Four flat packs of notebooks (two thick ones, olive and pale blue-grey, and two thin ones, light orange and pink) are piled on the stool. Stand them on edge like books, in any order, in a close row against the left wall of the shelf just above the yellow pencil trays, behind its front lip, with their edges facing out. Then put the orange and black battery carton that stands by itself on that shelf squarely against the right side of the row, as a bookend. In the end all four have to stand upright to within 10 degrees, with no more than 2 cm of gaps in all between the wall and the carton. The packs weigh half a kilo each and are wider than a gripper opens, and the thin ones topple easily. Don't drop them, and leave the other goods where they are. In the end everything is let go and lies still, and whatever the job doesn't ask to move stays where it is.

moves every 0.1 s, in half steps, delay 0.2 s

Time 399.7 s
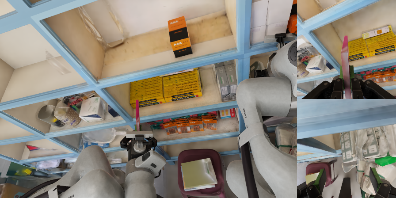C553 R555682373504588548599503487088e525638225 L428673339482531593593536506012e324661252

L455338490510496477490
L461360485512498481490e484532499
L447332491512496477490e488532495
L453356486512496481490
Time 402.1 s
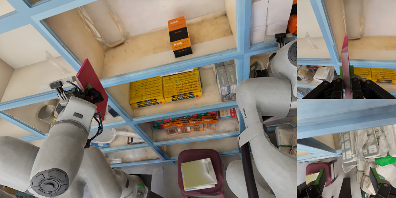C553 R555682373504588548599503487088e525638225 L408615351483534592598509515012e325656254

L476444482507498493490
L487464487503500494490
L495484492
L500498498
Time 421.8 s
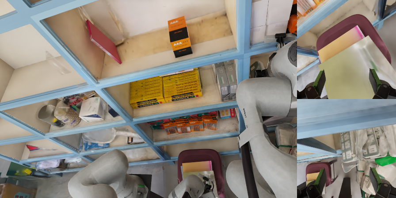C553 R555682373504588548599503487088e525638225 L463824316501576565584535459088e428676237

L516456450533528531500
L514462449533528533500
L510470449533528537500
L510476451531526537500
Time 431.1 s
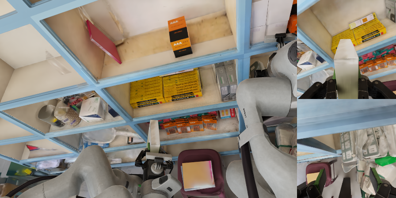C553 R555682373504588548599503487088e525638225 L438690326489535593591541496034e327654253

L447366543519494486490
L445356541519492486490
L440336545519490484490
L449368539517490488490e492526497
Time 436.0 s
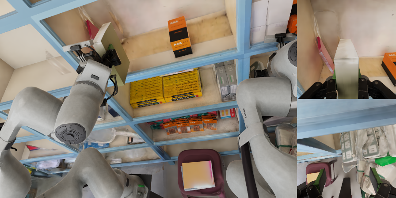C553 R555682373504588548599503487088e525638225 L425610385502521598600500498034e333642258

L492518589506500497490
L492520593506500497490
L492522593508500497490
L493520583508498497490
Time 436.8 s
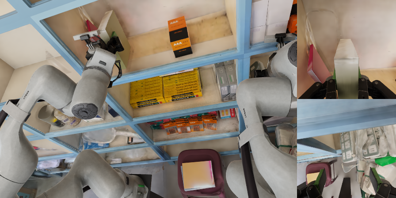C553 R555682373504588548599503487088e525638225 L422617409504511599600501496034e342632261

L494520527510496497490
L496516520510496497490
L495508514508496495490
L493508513506496495490
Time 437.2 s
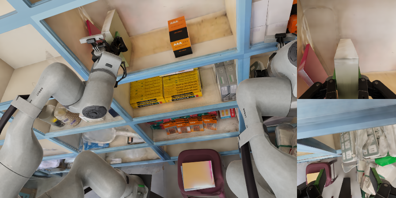C553 R555682373504588548599503487088e525638225 L422622414504504600600502496034e347629262

L493510515506496495490
L491514517508496495490
L492518519508496495490
L491516517504496496490
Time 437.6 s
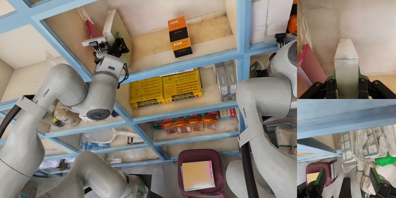C553 R555682373504588548599503487088e525638225 L423623414505500600600501495034e347629262

L489514515502494496490
L489512515500494496490
L489510515498494496490
L487510515498494496490
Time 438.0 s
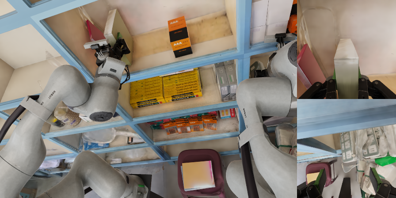C553 R555682373504588548599503487088e525638225 L423624415505497600600501495034e348628262

L487510515498494496490
L489510513498494496490
L491510513
L495508510
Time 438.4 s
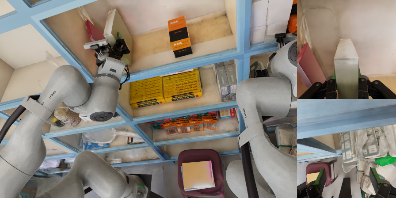C553 R555682373504588548599503487088e525638225 L422624415505497600600500495034e348628262

L497508508
L499508506
L498508504
L498508504
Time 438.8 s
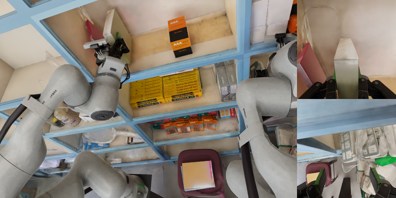C553 R555682373504588548599503487088e525638225 L422624416503497600600499497034e348628263

L500508504
L500504502
L502500500500500500490
L502500500500500500514
L502500498500500500513
L502500498500500500513
L502500498500500500510
L506498495
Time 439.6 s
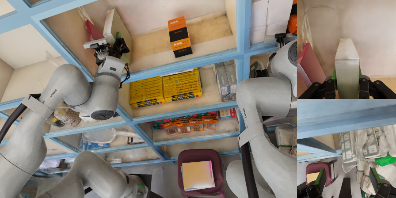C553 R555682373504588548599503487088e525638225 L421624417502497600600499498047e348628263

L507494493
L507492491
L507492491
L507492491
L505494492
L503496494
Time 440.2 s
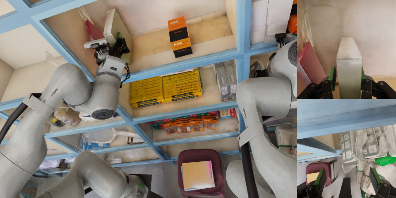C553 R555682373504588548599503487088e525638225 L421625417502497600600500498047e349627263

L497496470
L493496444
L487496421
L478500404
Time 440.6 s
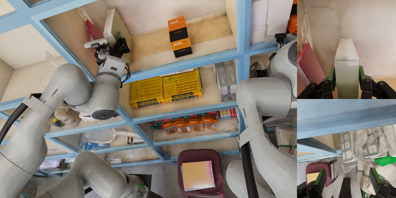C553 R555682373504588548599503487088e525638225 L422623416503497600600499497047e348629261

L468510386
L465520375496494504500
L467534356492488505500
L470546344490482505500
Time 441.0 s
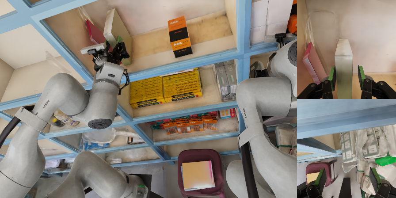C553 R555682373504588548599503487088e525638225 L423622405504498600600497496047e345635255

L472556338491478507500
L476562335489478507500
L480570341488478505500
L487574349488480505500
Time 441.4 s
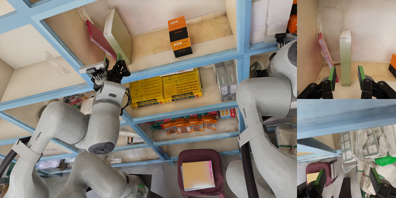C553 R555682373504588548599503487088e525638225 L423625384496503600600497504047e340651244

L494582358490480505500
L501588367490480505500e457542516
L506594379490480505500e473516514
L512596385490480501500
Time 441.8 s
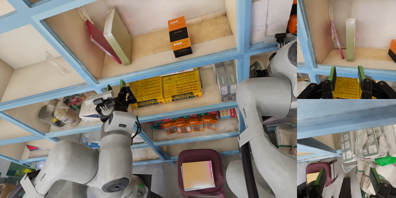C553 R555682373504588548599503487088e525638225 L424635360485508599599498515047e333664242

L523600392490482499500
L531606397488482499500
L538614406484482499500
L541622412482482500500
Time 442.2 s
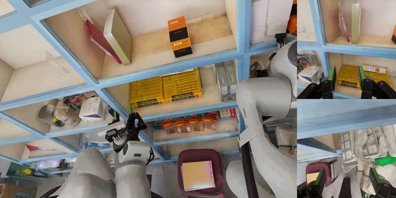C553 R555682373504588548599503487088e525638225 L426649341477510597597498524047e330668242

L543628422480482498506
L544632430478482498506
L543638440478484498509
L544640446476484498500
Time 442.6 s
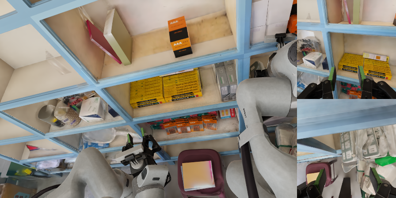C553 R555682373504588548599503487088e525638225 L433669326471516594595497530053e336664239

L542644454476486496506
L541644458476488496500e578470471
L541646466476490496507e578476473
L544646474475492494500
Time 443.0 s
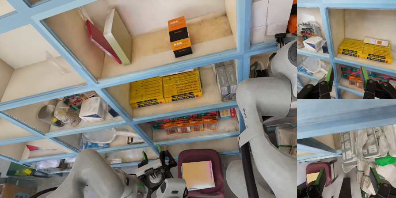C553 R555682373504588548599503487088e525638225 L440690317467525591594498535059e345660235

L547648484475494494508
L547650490475494492500
L546652496473496492508
L544652498473498492500e583488481
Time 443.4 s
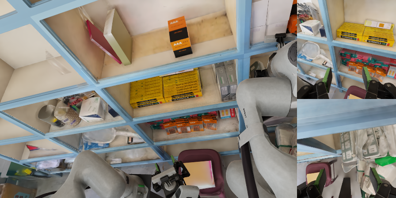C553 R555682373504588548599503487088e525638225 L446709314467533588593499536066e354659232

L540652503471498492520e581492483
L537652507471500492517
L535650513471502490516
L532652517471502490500
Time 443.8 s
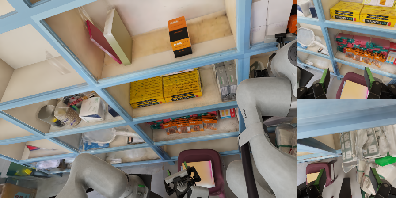C553 R555682373504588548599503487088e525638225 L453732313469544584594499534078e365659229

L524652524469504491500
L519652530467504491500
L511650537465506491500
L508646541465508493500e607496507
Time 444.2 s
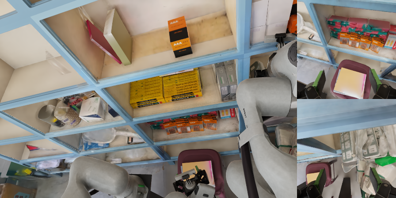C553 R555682373504588548599503487088e525638225 L459755315475555580595499530088e377660226

L502644548463512495500e620498516
L501640552463514495500
L497636560463516495500
L495634563461516495500
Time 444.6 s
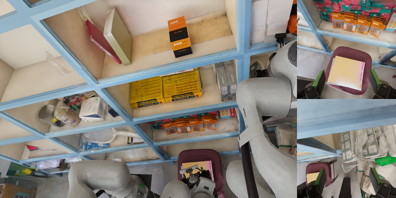C553 R555682373504588548599503487088e525638225 L462779320483568571597499525088e394662227

L494630565461518495500
L494626565459518495500
L498624564458518498500
L502626568455518496500e736506809
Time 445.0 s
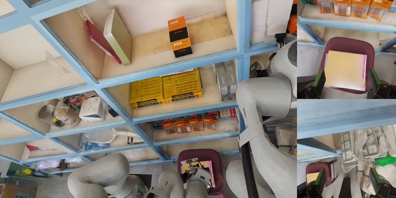C553 R555682373504588548599503487088e525638225 L461802329492579561599499514088e420665236

L506608566459518495500e684518789
L503598562464518497500e635532759
L499588560470516497500e591544719
L493580557476514496500
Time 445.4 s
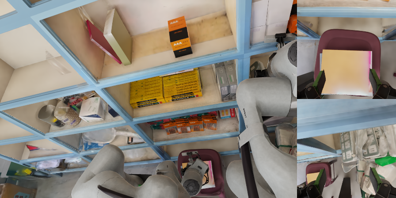C553 R555682373504588548599503487088e525638225 L461820337497590544600501504088e450666270

L491558537488510499500
L491538517496510500500
L494522505502508500500
L498510498504510500500
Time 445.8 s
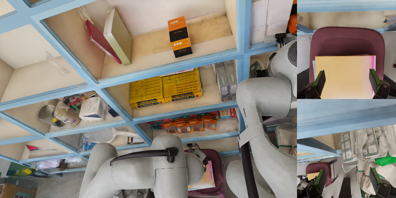C553 R555682373504588548599503487088e525638225 L460828344500594533600500502088e459669295

L494506505504508500500
L493504507504506500500
L491504511
L491502511
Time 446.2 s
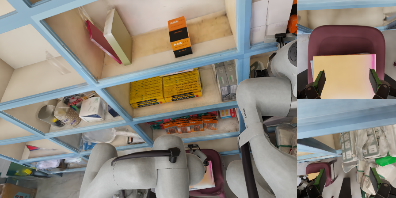C553 R555682373504588548599503487088e525638225 L461830342501594533600499499088e460672295

L495500510
L499498508
L501496508
L502496504
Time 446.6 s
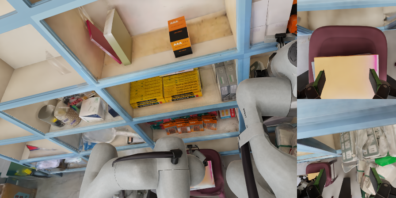C553 R555682373504588548599503487088e525638225 L459831343501594534600499498088e460673294

L502496502
hold
hold
hold
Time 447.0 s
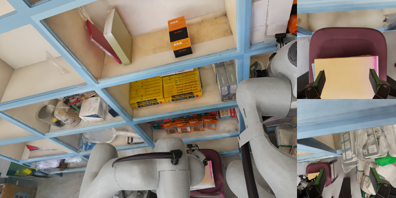C553 R555682373504588548599503487088e525638225 L460830344501594535600499498088e460674294

hold
L500508528
L501518556
L500524566
L500546570e511550555
L500558564e512564549
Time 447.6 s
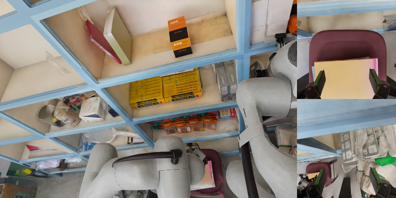C553 R555682373504588548599503487088e525638225 L460830347501594535600500497088e460674296

L500556548
L501560530
L503560512
L504556504500494498500
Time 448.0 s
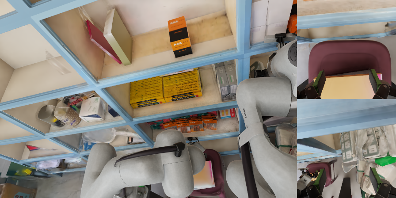C553 R555682373504588548599503487088e525638225 L460835356501594535600501496088e462679302

L504552500498494496500e505558490
L503546494498494496500e503552484
L504538498500494496500
L504532502502496496500
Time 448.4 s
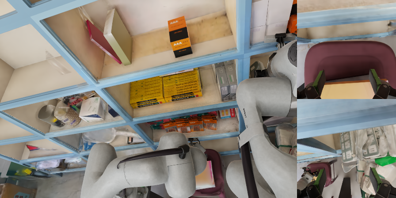C553 R555682373504588548599503487088e525638225 L459842357500594534600502495088e462686302

L504530498
L504530498
L504526498502494496500e500536478
L504522498502494496500e500530478
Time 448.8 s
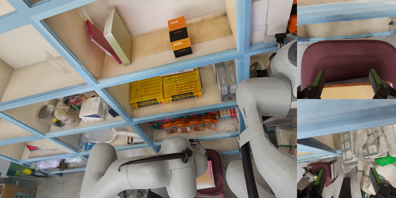C553 R555682373504588548599503487088e525638225 L459845357500594534600501495088e463690301

L506516499502494496500
L504510500
L504508500
L502508502
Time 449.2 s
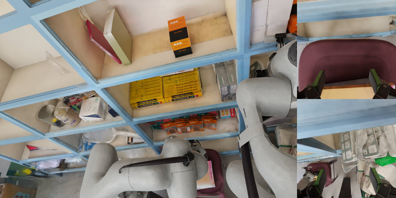C553 R555682373504588548599503487088e525638225 L459847356500594534600501496088e463693299

L502508502
L502508502
L502506500
L502504500
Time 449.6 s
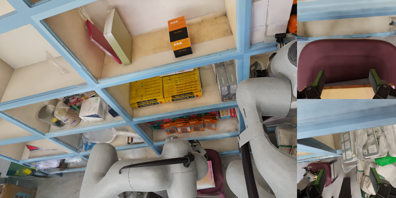C553 R555682373504588548599503487088e525638225 L460848356500594534600500497088e463693299

hold
hold
hold
hold
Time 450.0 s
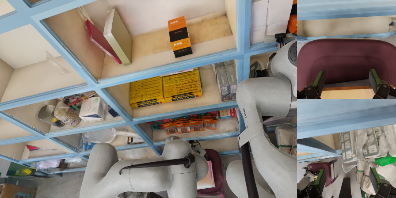C553 R555682373504588548599503487088e525638225 L460849356501594534600500498088e462695298

hold
L499500490
L498504482
L498506474
L495508468
L493506464
L493502462e496504456
